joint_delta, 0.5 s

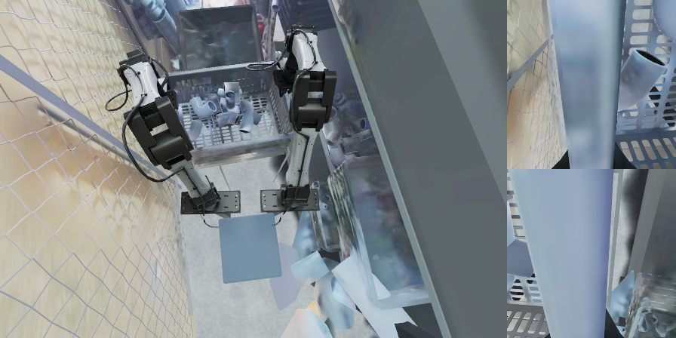R joints -2 129 108 -78 -8 -14, 399 -132 198, -16 14 -98, 18 -97 -17, 11. L joints 25 106 82 -69 1 15, 298 277 231, -5 -3 -100, 18 -98 2, 11. Camera -98 14 1027, 24 -3 -97, -3 -100 2

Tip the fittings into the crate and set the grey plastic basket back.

R496504494518466489489 L491481519487473488489
